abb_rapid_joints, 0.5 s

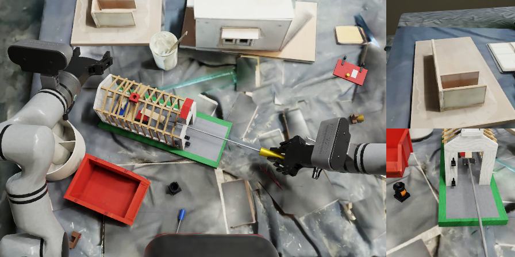R joints 9 91 -85 -96 -99 -83 118, 313 -181 61, 23 63 -74, 94 -35 -1, 18. L joints -29 -121 67 108 164 78 -174, 518 235 162, 81 -11 -58, -15 -99 -1, 64. Camera 108 2 853, 32 1 -95, 0 -100 -1
T_ROB_R: MoveAbsJ [8.9,91.3,-85.2,-95.6,-98.5,-83.4,118.4], vmax, fine, tool0;
T_ROB_R: g_MoveTo 17.7;
T_ROB_L: MoveAbsJ [-29.0,-121.3,66.7,107.9,163.6,78.2,-174.0], vmax, fine, tool0;
T_ROB_L: g_MoveTo 64.2;

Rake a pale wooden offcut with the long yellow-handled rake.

T_ROB_R: MoveAbsJ [15.7,95.9,-89.4,-96.6,-105.2,-80.6,126.5], vmax, fine, tool0;
T_ROB_R: g_MoveTo 0.0;
